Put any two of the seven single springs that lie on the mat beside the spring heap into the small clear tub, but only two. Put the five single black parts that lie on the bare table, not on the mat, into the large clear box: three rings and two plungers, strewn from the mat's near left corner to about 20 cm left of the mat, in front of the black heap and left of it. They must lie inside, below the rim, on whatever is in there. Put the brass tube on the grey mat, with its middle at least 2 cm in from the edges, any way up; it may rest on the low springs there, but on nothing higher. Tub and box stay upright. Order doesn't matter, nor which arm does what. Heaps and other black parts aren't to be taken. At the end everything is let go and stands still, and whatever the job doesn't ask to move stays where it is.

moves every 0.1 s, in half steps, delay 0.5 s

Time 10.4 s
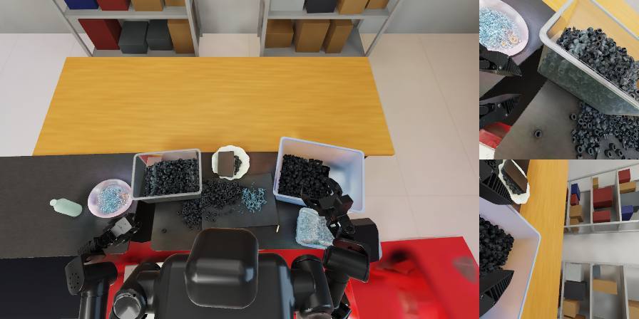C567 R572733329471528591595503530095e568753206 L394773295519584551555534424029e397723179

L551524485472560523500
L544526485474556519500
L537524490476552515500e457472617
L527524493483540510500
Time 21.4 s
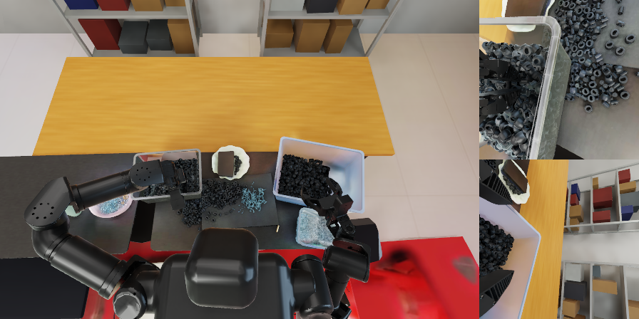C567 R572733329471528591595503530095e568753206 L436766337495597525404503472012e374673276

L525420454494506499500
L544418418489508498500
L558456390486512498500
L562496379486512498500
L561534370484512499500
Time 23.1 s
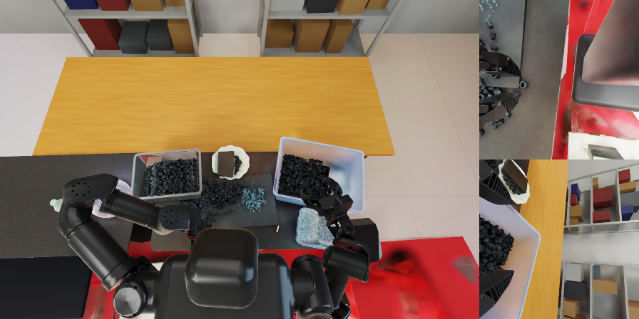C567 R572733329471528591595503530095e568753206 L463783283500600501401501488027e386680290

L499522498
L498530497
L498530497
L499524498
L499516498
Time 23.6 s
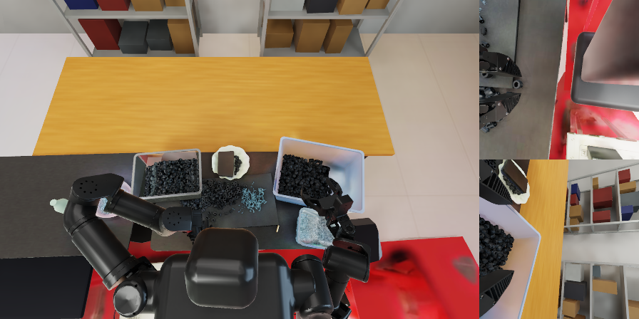C567 R572733329471528591595503530095e568753206 L463786283500600500401500488027e388683292

L500510500
L500506500
L500504500500500500481
L500502500500500500481
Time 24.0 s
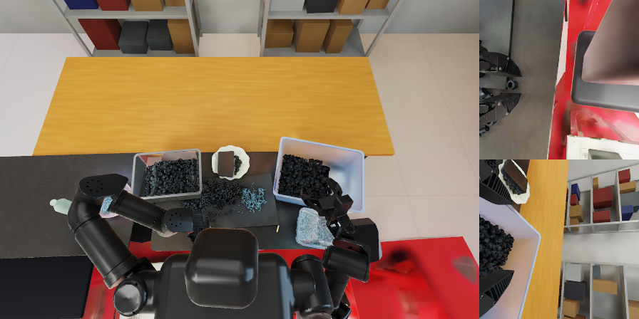C567 R572733329471528591595503530095e568753206 L462791282500600500401500488027e389686293

L500500500500500500487
L500500500500500500494
L500500500500500500494
L500500500500500500494
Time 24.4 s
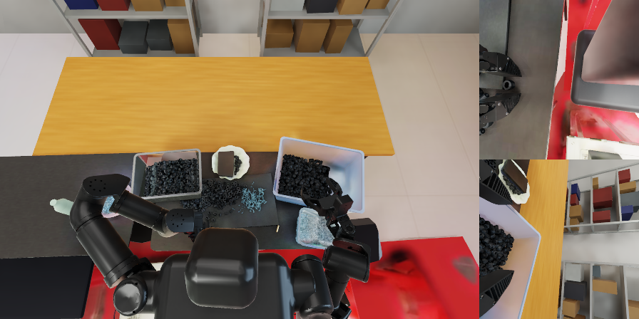C567 R572733329471528591595503530095e568753206 L462793282500600500401500488024e390687294

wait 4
L500488500
L500476500
L496446505
L493422510502504499490
L485400536507510500490
L473388555508514501490
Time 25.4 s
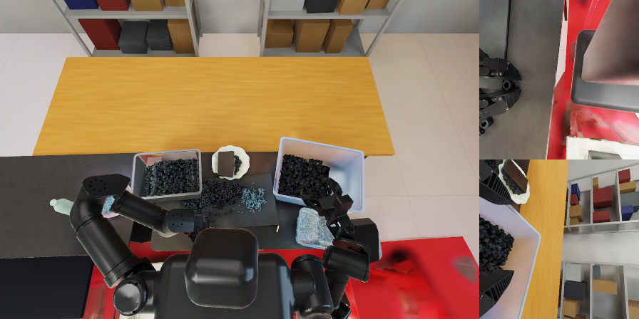C567 R572733329471528591595503530095e568753206 L462793282500600500401500488015e389686293

L464390579513520500490
L455400593516522501490
L446414602515524504490
L443424607516526505490
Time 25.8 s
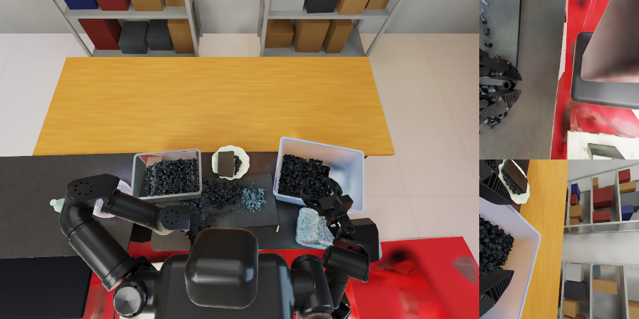C567 R572733329471528591595503530095e568753206 L461781283500600500400499491015e385680289

L437440614516526505490
L434454616515528506490
L431486616514528509490
L434510616516530508490
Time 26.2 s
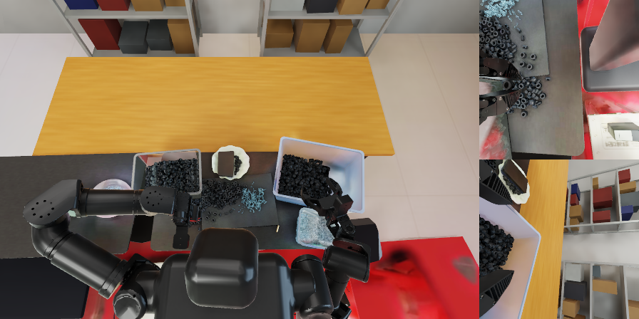C567 R572733329471528591595503530095e568753206 L453761297499600507400498507015e377669277

L451548581510522507490
L465572553505514506490
L483572520500508503490
L494556505
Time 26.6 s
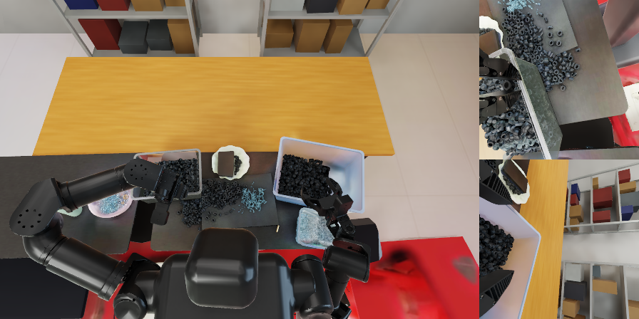C567 R572733329471528591595503530095e568753206 L439751320497598518405492529015e376665274

L500528500
L500510497
hold
hold
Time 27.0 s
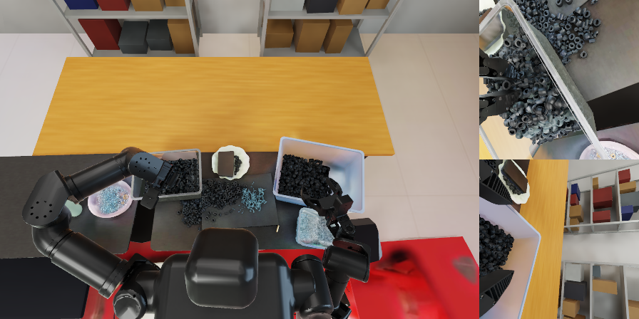C567 R572733329471528591595503530095e568753206 L430761336495596526411484542015e378668279

L500498500500500500514
L500496500500500500513
L504468495500502500510
L504440489498504501500
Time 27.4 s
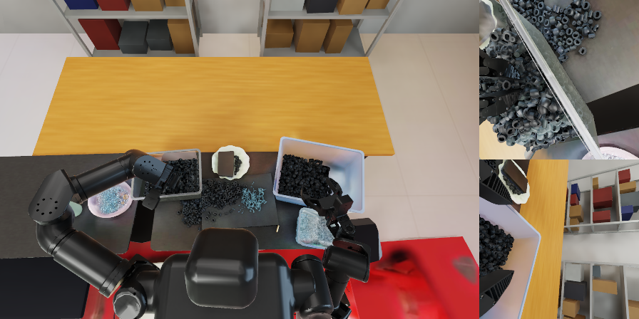C567 R572733329471528591595503530095e568753206 L430766336495597525411485542015e378671280

L525426457494516502500
L542424422488528504500
L554458395485536504496
L560494386485540504500
L559532379481540504500
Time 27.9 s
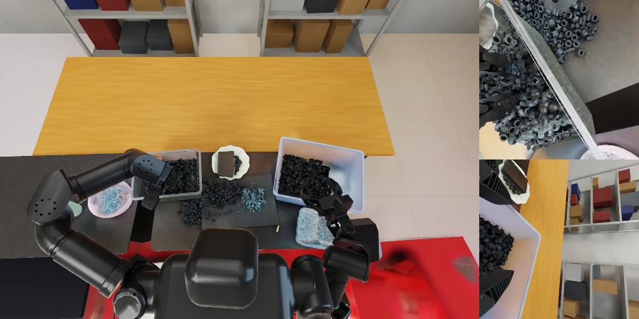C567 R572733329471528591595503530095e568753206 L430762335495597524411485543026e378669280

L557552383482538503500
L550578393483534500500
L545594402484532499500
L534604425487524500500
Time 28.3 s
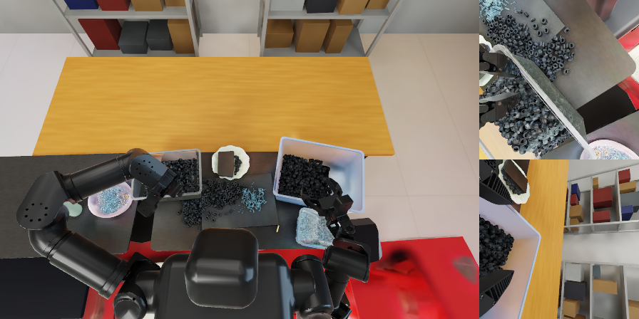C567 R572733329471528591595503530095e568753206 L439752318498599516422488561025e380663279

L524608442489516498500
L510588463492508499500
L503568478
L501534492
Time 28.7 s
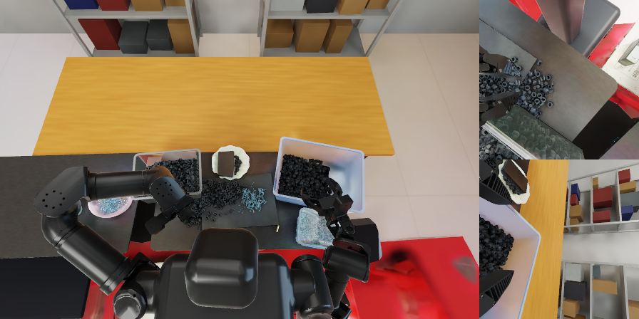C567 R572733329471528591595503530095e568753206 L451764297499600506440495580023e386666286

L500510493
hold
hold
L501510502500512500500
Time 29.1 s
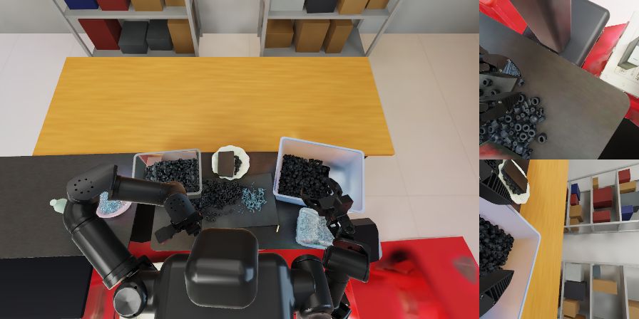C567 R572733329471528591595503530095e568753206 L455783288500600501449500586023e391677294

L502522503500524500500
L501526502500516500500
L500528497
L499522498
L498518497
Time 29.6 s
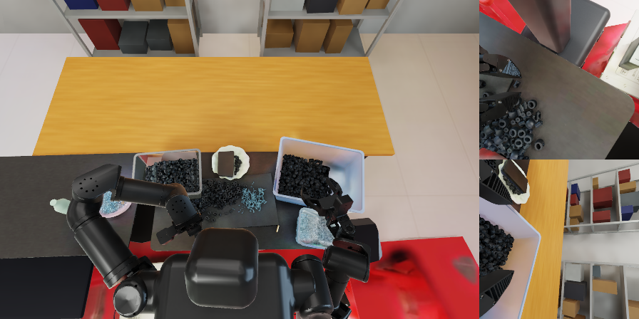C567 R572733329471528591595503530095e568753206 L455787287500600500451500587023e392680295

L500510500
L500506497
L500502500500500500478
L500502500500500500478
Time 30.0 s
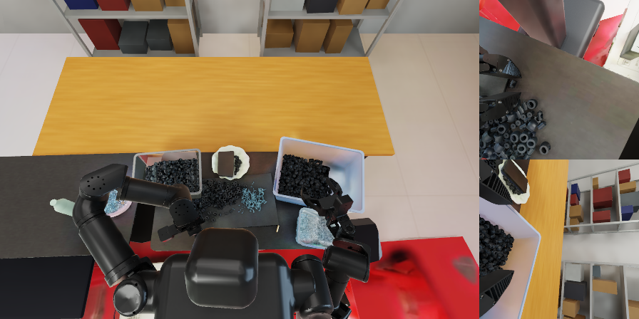C567 R572733329471528591595503530095e568753206 L455792287501600500458500591023e394683297

L498502501500500500486
L497502500500500500487
L499502498500500500487
L500502500501500502487
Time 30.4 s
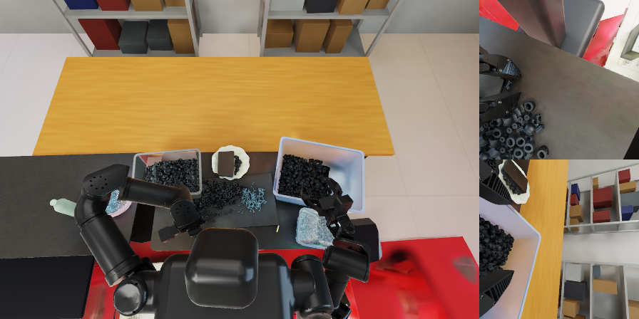C567 R572733329471528591595503530095e568753206 L455793287501600500458500591019e395684297

L500502500
L499502498
L497502500
hold
L499488498
